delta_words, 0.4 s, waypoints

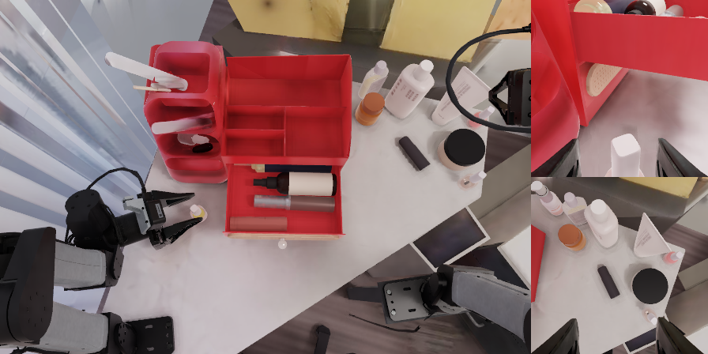R 345 477 262, -5 87 50, 99 -2 12, 49. L -144 733 153, 92 14 36, 36 0 -93, 49. Camera 798, 0 96 28, 100 0 0

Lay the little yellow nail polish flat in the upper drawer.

R right 0 tipaway 0 close 1 L right 1 down 5 near 2 tipnear 2 open 1
